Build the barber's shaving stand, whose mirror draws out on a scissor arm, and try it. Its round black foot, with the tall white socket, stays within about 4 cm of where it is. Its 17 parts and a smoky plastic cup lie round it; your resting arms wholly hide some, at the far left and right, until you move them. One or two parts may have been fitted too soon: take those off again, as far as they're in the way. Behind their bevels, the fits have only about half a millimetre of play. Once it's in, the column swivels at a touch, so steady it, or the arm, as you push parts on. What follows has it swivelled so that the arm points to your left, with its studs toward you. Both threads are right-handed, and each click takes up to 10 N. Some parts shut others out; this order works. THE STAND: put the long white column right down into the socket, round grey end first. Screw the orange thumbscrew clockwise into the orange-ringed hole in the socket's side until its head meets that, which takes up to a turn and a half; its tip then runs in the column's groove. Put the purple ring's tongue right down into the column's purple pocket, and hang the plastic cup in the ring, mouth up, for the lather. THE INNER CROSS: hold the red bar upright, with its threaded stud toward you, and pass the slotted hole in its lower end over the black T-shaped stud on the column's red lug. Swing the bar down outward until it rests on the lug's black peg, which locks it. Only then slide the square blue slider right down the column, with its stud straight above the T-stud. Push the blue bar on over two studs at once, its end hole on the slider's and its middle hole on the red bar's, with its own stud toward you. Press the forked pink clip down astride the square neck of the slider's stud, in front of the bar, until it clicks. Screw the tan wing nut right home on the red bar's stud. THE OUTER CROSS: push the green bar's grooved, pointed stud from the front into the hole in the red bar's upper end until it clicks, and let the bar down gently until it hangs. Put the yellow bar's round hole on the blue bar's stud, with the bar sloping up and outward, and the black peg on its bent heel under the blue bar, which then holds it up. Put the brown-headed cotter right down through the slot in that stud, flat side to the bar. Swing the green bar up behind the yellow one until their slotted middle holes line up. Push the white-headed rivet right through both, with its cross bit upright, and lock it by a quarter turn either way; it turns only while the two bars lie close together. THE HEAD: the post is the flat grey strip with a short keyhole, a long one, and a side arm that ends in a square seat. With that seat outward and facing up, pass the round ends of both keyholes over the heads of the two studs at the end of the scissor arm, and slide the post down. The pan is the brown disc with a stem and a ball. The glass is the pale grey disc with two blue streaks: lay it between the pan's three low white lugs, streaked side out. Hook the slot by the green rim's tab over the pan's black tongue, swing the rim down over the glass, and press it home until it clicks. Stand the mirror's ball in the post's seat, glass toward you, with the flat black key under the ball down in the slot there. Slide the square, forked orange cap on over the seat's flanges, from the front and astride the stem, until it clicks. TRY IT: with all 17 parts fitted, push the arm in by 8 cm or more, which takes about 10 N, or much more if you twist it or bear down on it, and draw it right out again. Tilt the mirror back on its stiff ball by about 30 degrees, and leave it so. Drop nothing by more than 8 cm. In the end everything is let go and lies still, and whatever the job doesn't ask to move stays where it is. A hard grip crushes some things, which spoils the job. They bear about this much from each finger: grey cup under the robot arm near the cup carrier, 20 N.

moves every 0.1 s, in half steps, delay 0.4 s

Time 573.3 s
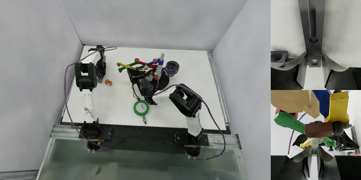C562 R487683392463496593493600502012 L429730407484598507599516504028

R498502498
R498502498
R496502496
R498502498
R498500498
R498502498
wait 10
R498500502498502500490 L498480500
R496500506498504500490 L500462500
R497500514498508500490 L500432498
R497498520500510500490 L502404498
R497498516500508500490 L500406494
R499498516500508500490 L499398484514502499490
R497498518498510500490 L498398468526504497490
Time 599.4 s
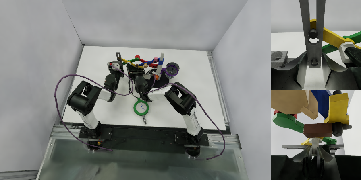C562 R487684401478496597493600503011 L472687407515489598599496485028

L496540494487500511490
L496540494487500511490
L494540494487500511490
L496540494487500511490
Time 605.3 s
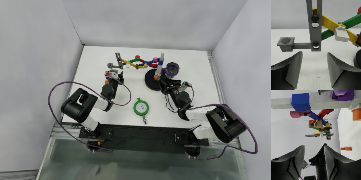C562 R538682373464495593491600502042 L470687393514486598599496485050

L500504500
hold
hold
R500506500
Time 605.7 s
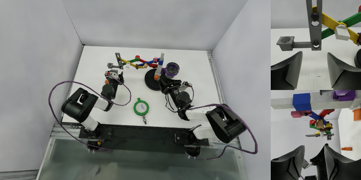C562 R538681373464495593491600502042 L470688393515487598599496485050

R500508500
R500506500
R500506500
R498506500
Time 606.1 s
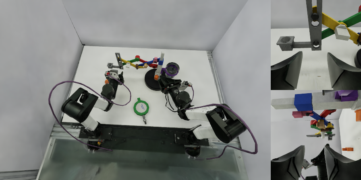C562 R538680373464494593491600503042 L470688393515487598599497485050

R500506500
R500506500
R500504500
hold
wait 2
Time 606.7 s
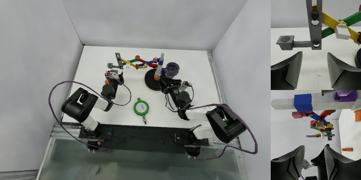C562 R538681373464495593491600502042 L470689393515488598599497485050

hold
hold
L510498491496502498489
L519496483490504497489
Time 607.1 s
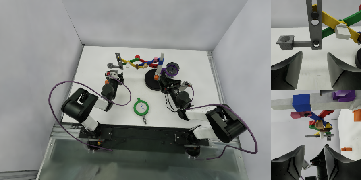C562 R538681373464496593491600502042 L470689393515488598599497485050

L534494472484508493492
L546486463479510489500
L556494463471512486500
L562506466465512486500
L566512468461512486500
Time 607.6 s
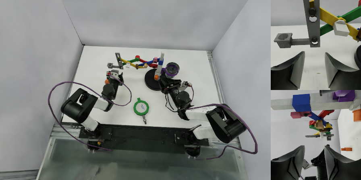C562 R538681373464496593491600501042 L472690391517491598599498483040

L568514464457510486500
L568518456455510486500
L567514450453508485500
L567516446451506485500
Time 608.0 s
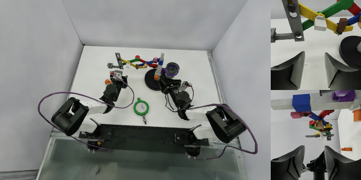C562 R538681373464496593491600501042 L481689385525501597596492475040

L567520444449504487500
L546512459461500488500
L542514456461496490500
L541520450458496492500
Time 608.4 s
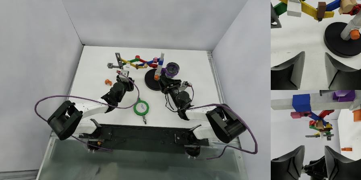C562 R538681373464496593491600501042 L492692378534520592593482469040

L538510458466496494500
L543512454464496494500
L543520450458494494500
L538516460466494494500
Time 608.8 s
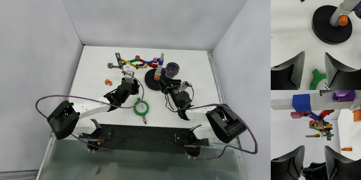C562 R538681373464496593491600501042 L500696370539537584591473470040

L539516450460494496500
L537518440456492498500
L531510450464494498500
L533514444462492498500
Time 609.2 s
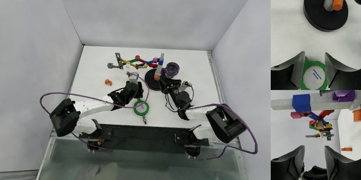C562 R538681373464496593491600501042 L507699362540551576591468474040

L527522438456490502500
L530524428450488507500
L532524420446486509500
L518526419447482513500
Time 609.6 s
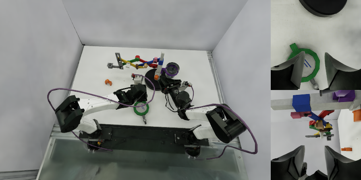C562 R538681373464496593491600501042 L513703355539565566591465480040

L508528419447478517500
L498528422449476523500
L492524426453476525500
L489514445465480520500
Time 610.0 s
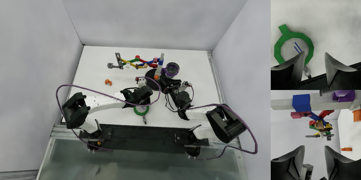C562 R538681373464496593491600501042 L517707345534579551593466490040

L481510451469480522500
L480504459473480522500
L482502463475480521500
L484502469481484517500
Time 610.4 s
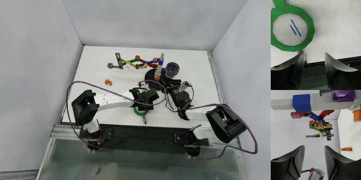C562 R538681373464496593491600501042 L519713335523591534597475504040

L482504473485484517500
L483502479487486517500
L487502481487486517500
L487504483487486517500
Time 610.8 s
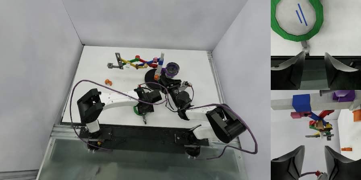C562 R538681373464496593491600501042 L517715330512596523598485513040

L485504483487486517500
L485500485489488515500
L489496489493490510500
L492492492494492508500
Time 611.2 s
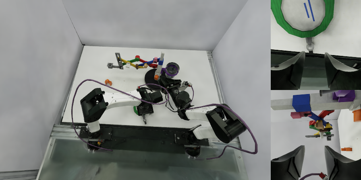C562 R538681373464496593491600501042 L515717327504598518598492518040

L494490494496494506500
L496490496498494504500
L496492498498494504500
L496492498498496504500
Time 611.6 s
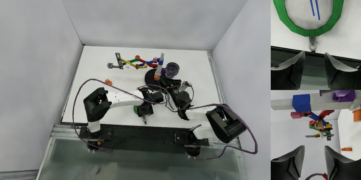C562 R538681373464496593491600501042 L514718326499599514598498522040

L498496498
hold
hold
hold
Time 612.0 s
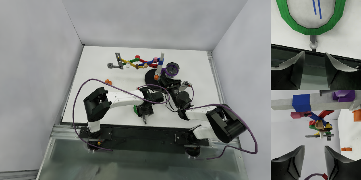C562 R538681373464496593491600501042 L514717325498599513597499523040

hold
hold
L500520502
L500536504
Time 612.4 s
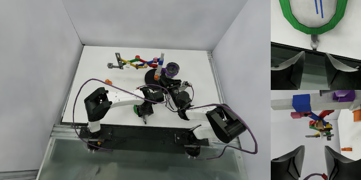C562 R538681373464496593491600501042 L514717325497599512597500524040

L498546506
L494554504
L492550506
L496542506
L496532506
L494530504
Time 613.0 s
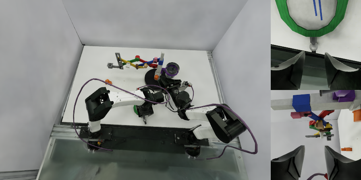C562 R538681373464496593491600501042 L514720325496599512597501524040

L492530502
L490532503
L488534505
L488528505
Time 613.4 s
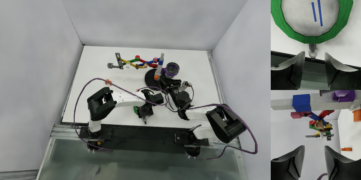C562 R538681373464496593491600501042 L514725326497599512597500524040

L488522503
L488516503
L488514503
L486514503
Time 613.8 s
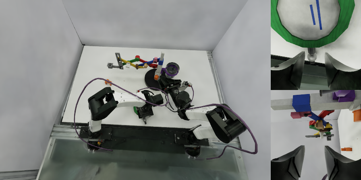C562 R538681373464496593491600501042 L515727326497599512597500524040

L486514503
L486512503
L492506504
L498502502
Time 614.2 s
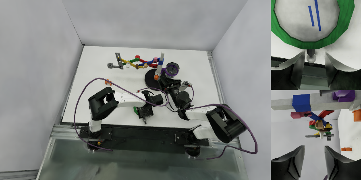C562 R538681373464496593491600502042 L515728326497599512597499524040

hold
L500500500500500500461
L500500500500500500461
L500500498500500500474
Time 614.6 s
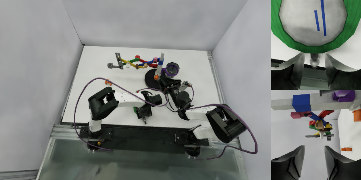C562 R538681373464496593491600502042 L513730326496599512597501524040

L500500498500500500487
L500500498500500500487
L500500498500500500487
hold
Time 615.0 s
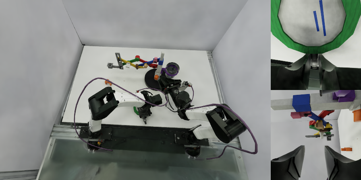C562 R538681373464496593491600502042 L513730326497599512597500524015

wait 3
L500482500
L500462500
L492436508506500500490
L487408517512502499490
L476396539526504497490
L467392562540506494490
L462410568542506494490
L450424575546506499490
L438436576548506503490
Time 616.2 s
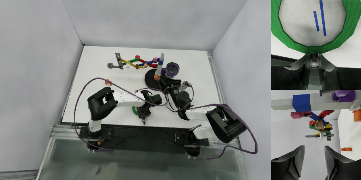C562 R538681373464496593491600502042 L511726326494599512597503523015

L442446569544506506490
L442440573548506503490
L446432581552506499490
L452438577550506499490
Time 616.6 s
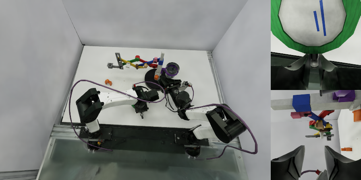C562 R538681373464496593491600502042 L507715333499596527598496521015

R482496499500500500495 L453432583554506499490
R466494498498502498495 L455428587556506499490
R460492498 L458434580552504499490
R438488503498504498500 L457428583554504499490
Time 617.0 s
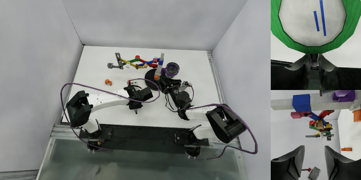C562 R538681373464496593491600502042 L497710339497591542599495516015

R429492512496508496500 L457424585556504497490
R425500516494510494500 L460428580554504497490
R419514523491512490500 L457422583556504497490
R424526530491516488500 L459416584558504497490
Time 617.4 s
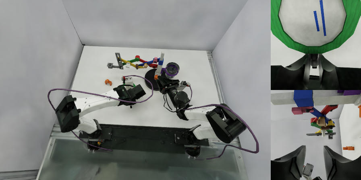C562 R534679373464494593491600503037 L490704347499582557599493512015

R428528530491514488500 L463418582554504497490
R424532534493514490500 L463414582556502497490
R424532536493514490500 L465410582556504497490
R428534536493512490500 L466414576554504495490
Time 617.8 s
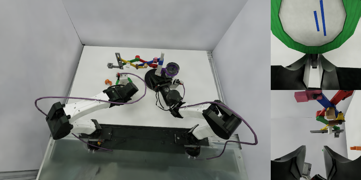C562 R522674374465491593490599506037 L482699355501571571599491507015

R424536538495510490500 L466410576556504495490
R426538540495510490500 L470404576556506493490
R428542540495510490500 L478408569554508491490
R426548542495508490500 L478402569554508491490
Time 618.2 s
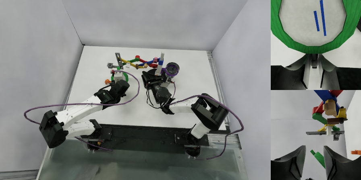C562 R510675379469492595492600506037 L474694363503557582600492502015

R426552544495508490500 L478398569556510491490
R430552544495508490500 L480398565555512489490
R451548527493504490500 L474390568559512489490
R470542508493502490500 L472382570564514490490
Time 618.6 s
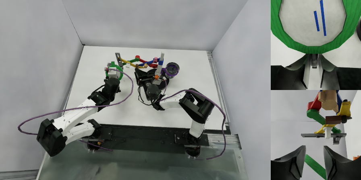C562 R499677385473492596493600507037 L466689371502543590600494500015

R486534497493502490500 L483386559560514491490
R486530497493500490500 L481378561562516493490
R486530497494500492500 L481378563564518494490
R484530495494500492500 L487392551556516495490
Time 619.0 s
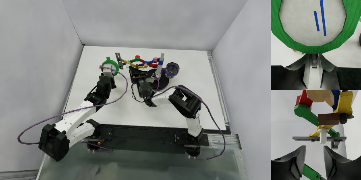C562 R491680392476491597494600508037 L459685379504530595600494498015

R486528497494500492500 L484394545556512495490
R490526497494500492500 L492390538556514497490
R496518500496500494500 L495396546554514497490
R502506502 L489406553550510497490
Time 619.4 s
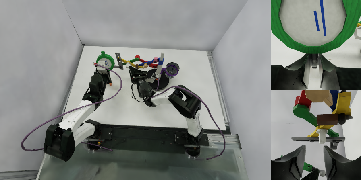C562 R491681392477492597495600508037 L453679387506514599600493494015

L503422556542510498490
L515428557538508498490
L519426559538506498490
R502496502 L518416563540504498490
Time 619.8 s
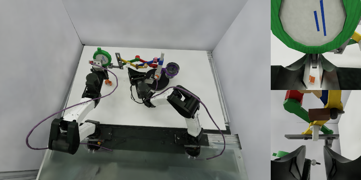C562 R489684391476495597499600505037 L449676393510503600599493491015

R502496502 L513396551542504496490
L511394545544502496490
L510398539542502496490
L512410541540504496490
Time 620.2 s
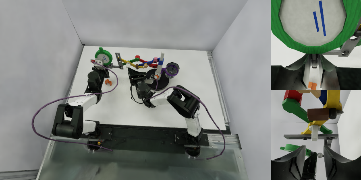C562 R489685391476495597499600504037 L450683400512504599599493489015

L510414534536502496490
L509414526536502496490
L509410520536502496490
L509414520536502496490
